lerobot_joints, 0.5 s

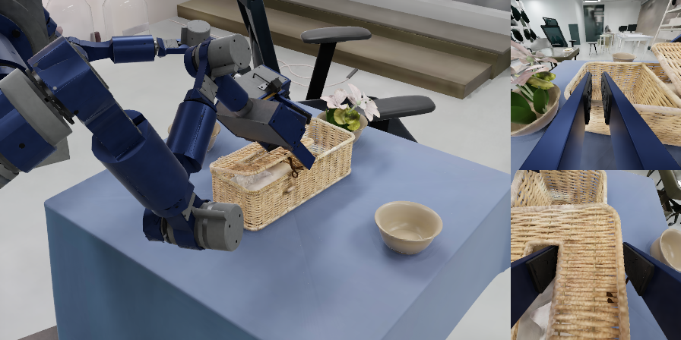R joints -62 104 51 -90 -17 90 18, 519 -53 104, 63 1 -78, 26 -94 21, 66. L joints -121 -92 104 -56 -81 53 84, 625 74 104, 40 -89 -23, -91 -41 -1, 10. Camera -56 -904 715, 42 74 -53, 87 -50 0
{"right_j1.pos": -61.6, "right_j2.pos": 104.3, "right_j3.pos": 51.1, "right_j4.pos": -90.4, "right_j5.pos": -17.4, "right_j6.pos": 90.4, "right_j7.pos": 18.1, "right_grip.pos": 77, "left_j1.pos": -121.1, "left_j2.pos": -92.4, "left_j3.pos": 104.3, "left_j4.pos": -56.4, "left_j5.pos": -80.8, "left_j6.pos": 53.0, "left_j7.pos": 84.2, "left_grip.pos": 12}

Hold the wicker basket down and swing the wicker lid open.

{"right_j1.pos": -59.3, "right_j2.pos": 110.0, "right_j3.pos": 49.2, "right_j4.pos": -92.2, "right_j5.pos": -20.5, "right_j6.pos": 98.1, "right_j7.pos": 18.2, "right_grip.pos": 69, "left_j1.pos": -120.9, "left_j2.pos": -92.2, "left_j3.pos": 105.2, "left_j4.pos": -57.4, "left_j5.pos": -79.6, "left_j6.pos": 52.6, "left_j7.pos": 82.1, "left_grip.pos": 11}
